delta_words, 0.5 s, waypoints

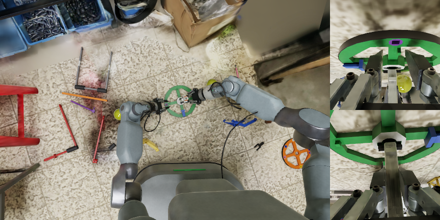R 189 1043 103, -68 71 -17, 24 0 -97, 16. L 117 1083 85, 68 71 17, -24 0 97, 29. Camera 1105, 9 100 5, 100 -9 0

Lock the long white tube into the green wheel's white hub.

R left 1 away 1 tipaway 0 close 16 L right 12 down 12 away 4 tipaway 0 close 5
